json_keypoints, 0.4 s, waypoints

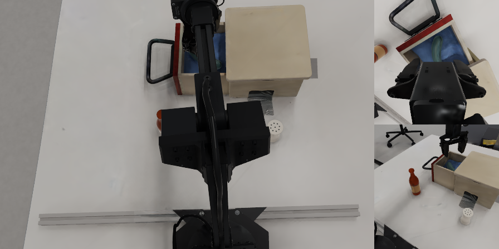R 370 36 129, -1 0 -100, 86 -52 -1, 55. Camera -1 0 742, 32 9 -94, 3 -100 -9
{"arm": {"points": [371.8, 35.6, 249.5, 338.5, 54.9, 129.8, 402.4, 16.2, 129.1]}}

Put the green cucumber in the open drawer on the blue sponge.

{"arm": {"points": [371.3, 36.0, 252.7, 338.3, 55.8, 132.9, 403.4, 16.5, 132.6]}}
